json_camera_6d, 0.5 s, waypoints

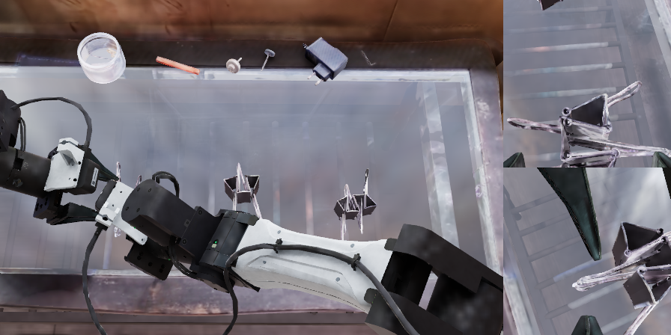R -172 94 831, -64 1 77, 40 -85 35, 0. L -220 44 863, 79 30 54, -9 92 -39, 61. Camera 877, 1 -38 -92
{"right": {"position": [-0.172, 0.094, 0.831], "rotation": [-0.660, -0.528, -0.534, 0.400, -0.849, 0.345], "gripper": 0.000}, "left": {"position": [-0.220, 0.044, 0.863], "rotation": [0.608, -0.259, -0.750, -0.088, 0.917, -0.388], "gripper": 0.061}}

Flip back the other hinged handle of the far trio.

{"right": {"position": [-0.172, 0.106, 0.867], "rotation": [-0.645, -0.582, -0.496, 0.481, -0.813, 0.328], "gripper": 0.000}, "left": {"position": [-0.212, 0.045, 0.871], "rotation": [0.573, -0.258, -0.778, -0.090, 0.924, -0.373], "gripper": 0.062}}
